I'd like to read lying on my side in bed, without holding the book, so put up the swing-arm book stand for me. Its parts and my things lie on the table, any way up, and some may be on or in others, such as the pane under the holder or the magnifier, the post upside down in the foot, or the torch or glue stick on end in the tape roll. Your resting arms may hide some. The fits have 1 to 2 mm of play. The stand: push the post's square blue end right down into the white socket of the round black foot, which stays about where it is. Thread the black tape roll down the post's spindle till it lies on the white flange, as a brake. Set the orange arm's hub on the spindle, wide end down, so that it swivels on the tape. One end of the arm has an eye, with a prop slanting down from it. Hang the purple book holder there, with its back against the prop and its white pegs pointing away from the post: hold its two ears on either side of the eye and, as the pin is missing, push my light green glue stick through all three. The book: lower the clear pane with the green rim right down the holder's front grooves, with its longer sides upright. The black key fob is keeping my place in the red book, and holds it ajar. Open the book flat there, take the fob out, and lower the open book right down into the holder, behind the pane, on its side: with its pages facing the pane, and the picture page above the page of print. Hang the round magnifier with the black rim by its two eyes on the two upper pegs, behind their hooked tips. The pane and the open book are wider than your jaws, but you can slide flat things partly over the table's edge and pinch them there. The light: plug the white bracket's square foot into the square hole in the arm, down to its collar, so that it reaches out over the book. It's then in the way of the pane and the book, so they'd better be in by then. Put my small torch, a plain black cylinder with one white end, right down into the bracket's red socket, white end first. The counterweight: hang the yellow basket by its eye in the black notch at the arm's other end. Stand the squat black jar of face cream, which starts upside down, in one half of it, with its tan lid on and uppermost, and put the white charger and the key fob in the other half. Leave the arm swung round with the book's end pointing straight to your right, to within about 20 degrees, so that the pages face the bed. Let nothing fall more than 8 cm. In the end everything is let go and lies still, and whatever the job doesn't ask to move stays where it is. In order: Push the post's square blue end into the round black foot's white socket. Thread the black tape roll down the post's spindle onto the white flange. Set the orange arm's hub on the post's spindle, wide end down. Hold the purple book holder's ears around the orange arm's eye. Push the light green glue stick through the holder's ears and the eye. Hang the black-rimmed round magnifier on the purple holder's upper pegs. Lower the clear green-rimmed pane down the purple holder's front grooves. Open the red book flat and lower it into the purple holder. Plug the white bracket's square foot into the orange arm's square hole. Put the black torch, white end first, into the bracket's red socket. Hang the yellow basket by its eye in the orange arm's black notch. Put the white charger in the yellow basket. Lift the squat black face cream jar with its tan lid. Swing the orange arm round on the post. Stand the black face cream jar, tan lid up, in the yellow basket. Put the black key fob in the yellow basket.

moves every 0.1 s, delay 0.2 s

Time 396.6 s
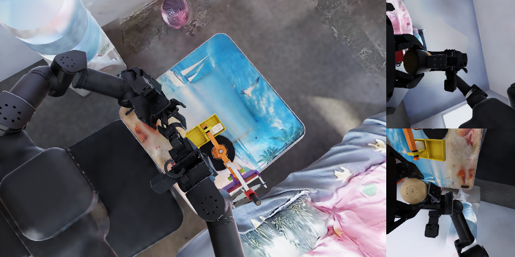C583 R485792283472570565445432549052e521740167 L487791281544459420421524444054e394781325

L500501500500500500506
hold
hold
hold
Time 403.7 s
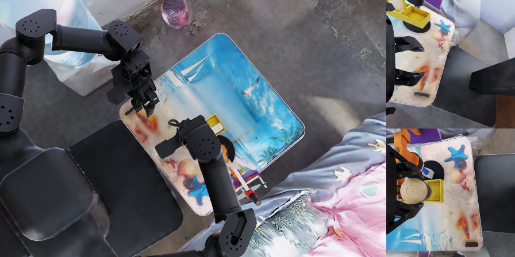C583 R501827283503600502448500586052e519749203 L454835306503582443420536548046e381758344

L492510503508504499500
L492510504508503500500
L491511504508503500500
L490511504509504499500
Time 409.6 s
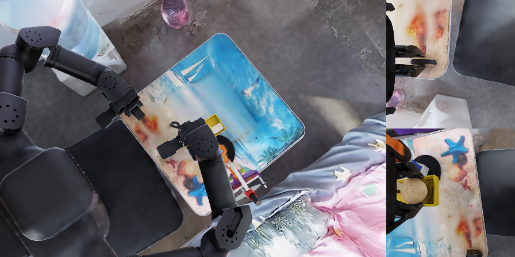C583 R501840282502600501449500586052e517754206 L439870316501600500434500575011e375765340

R501505501 L501500500500500500490
R501504501 L501500500500500500490
R501505501
R501505501
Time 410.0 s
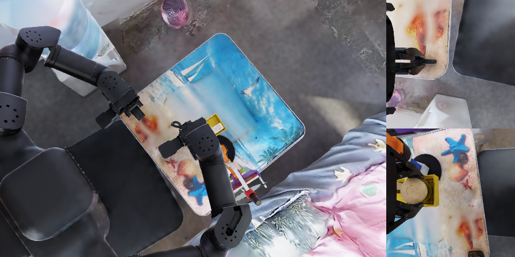C583 R502842283502600501449500586052e516754207 L439870316501600500434500575012e375765340

R500505501
R499503501
R498502500
R498501500
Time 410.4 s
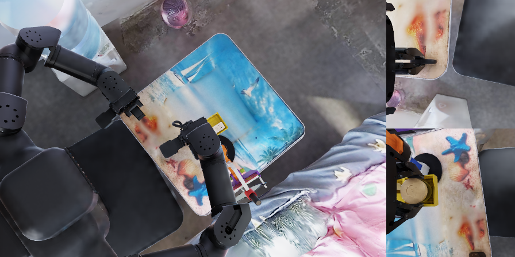C583 R502843283502600501449500586052e516755207 L439870316501600500434500575012e375765340

hold
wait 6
R500500500500500500520
R500500500500500500520
R500500500500500500518
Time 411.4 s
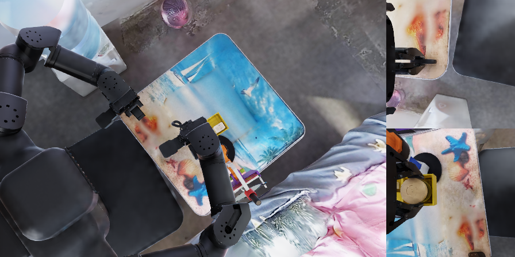C583 R502843283502600501449500586060e516755207 L439870316501600500434500575012e375765340

R500500500500500500506
hold
hold
hold
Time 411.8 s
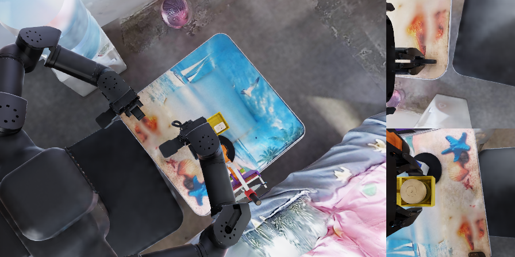C583 R502843283502600501449500586071e516755207 L439870316501600500434500575012e375765340

hold
R500494499 L500494500
R499488499 L500489500
R500486500 L501487501
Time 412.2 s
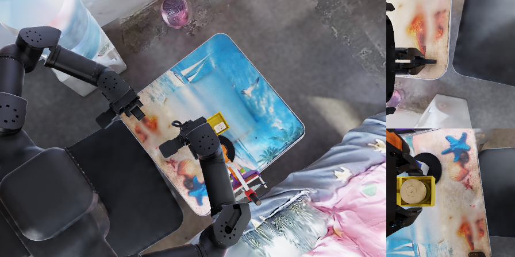C583 R502842283502600501449500586071e516754207 L439869316500600500434500575012e375765340

R500487501 L503487500
R500488500 L504486500
R500487500 L505485499
R501489500 L504487500
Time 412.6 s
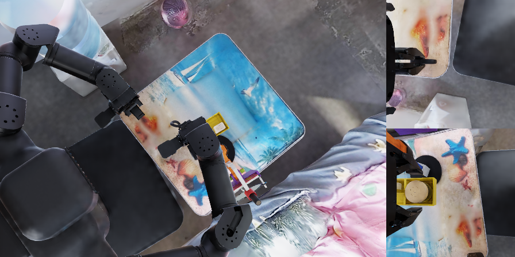C583 R501838283502600501449500586071e517753206 L440865316500600500434500575012e374763341

R501489499 L505487499
R500488498 L506486500
R500487498 L508485499
R500487498 L507486500
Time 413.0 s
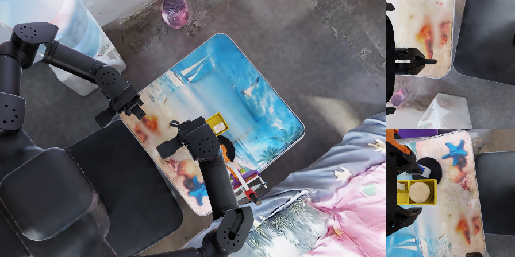C583 R501834282502600501449500586071e518752204 L441860316500600500434500575012e374762342

R500489498 L506487499
R500490498 L503492500
R500491498 L502497500
R500492498
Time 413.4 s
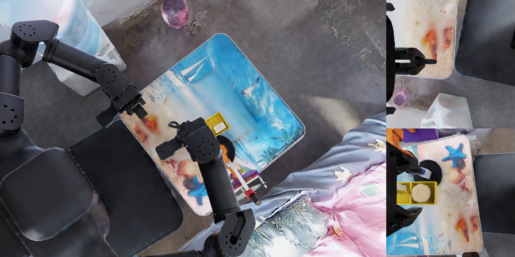C583 R500830281502600501449500586071e519750203 L444855315500600500434500575012e374761343

R500493499
R500494499
R500494499
R500494498
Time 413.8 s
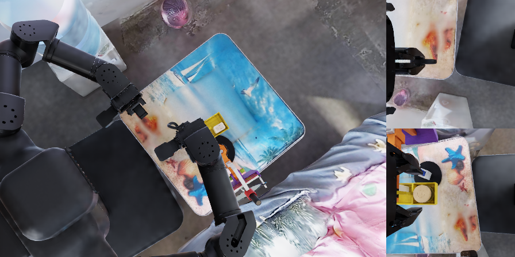C583 R500828280502600501449500586071e519750201 L444855315500600500434500575012e375761343

R500494498
R501494499
R501494499
R501494499
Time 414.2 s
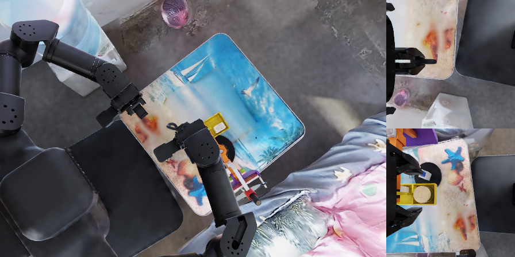C583 R499826279502600501449500586071e520749201 L444855315501600500434500575012e375761343

R500494499
R500494499
R500494498
R501496499
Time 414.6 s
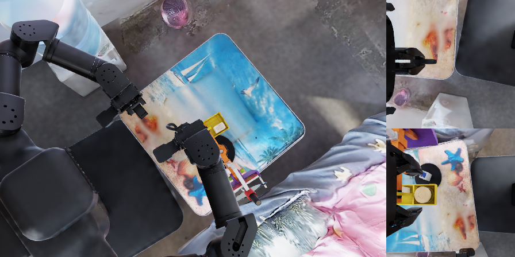C583 R499824279502600501449500586071e520748200 L444855315501600500434500575012e375761343

R501497500
R501498500
hold
hold
